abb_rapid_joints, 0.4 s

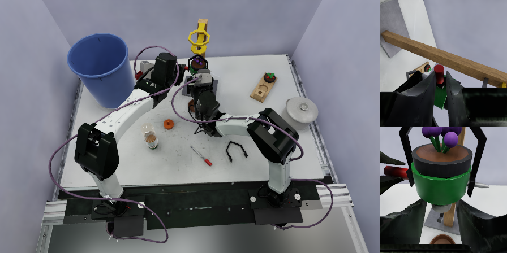R joints 44 112 62 60 42 -7, 457 -27 224, 99 3 13, 3 -100 0, 48. L joints -33 100 86 -14 -17 -99, 469 36 268, 87 -18 -46, 45 -11 89, 13. Camera -158 35 957, 47 -2 -88, -5 -100 0
T_ROB_R: MoveAbsJ [44.0,111.9,62.0,59.9,41.7,-6.8], vmax, fine, tool0;
T_ROB_R: g_MoveTo 47.6;
T_ROB_L: MoveAbsJ [-32.6,100.4,86.1,-14.5,-17.0,-99.0], vmax, fine, tool0;
T_ROB_L: g_MoveTo 13.5;

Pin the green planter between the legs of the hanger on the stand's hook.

T_ROB_R: MoveAbsJ [47.5,108.1,54.6,64.0,45.1,-7.7], vmax, fine, tool0;
T_ROB_R: g_MoveTo 48.2;
T_ROB_L: MoveAbsJ [-32.6,100.5,86.5,-15.0,-16.9,-99.0], vmax, fine, tool0;
T_ROB_L: g_MoveTo 34.9;
